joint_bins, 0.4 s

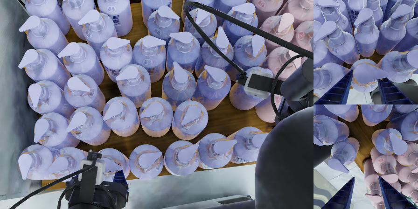R joints -70 -67 77 -138 -71 82 -58, 215 -184 246, 0 1 -100, 85 -53 0, 53. L joints 56 26 -13 -141 17 29 100, 173 207 183, 67 -21 -71, -30 -95 0, 51. Camera 129 103 978, 20 -3 -98, -17 -99 0

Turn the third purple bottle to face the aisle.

128 128 128 128 128 128 128 131 124 143 129 130 137 123 129 128
